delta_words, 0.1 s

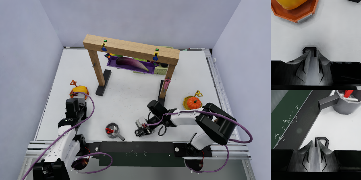R 36 922 251, -78 47 -41, -46 2 89, 14. L -303 923 385, -5 71 70, 100 4 3, 18. Camera 944, 1 86 51, 100 -1 0

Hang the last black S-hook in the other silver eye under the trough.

R left 1 down 1 away 3 tipaway 1 cw 1 close 1 L right 2 near 1 tipaway 0 close 1
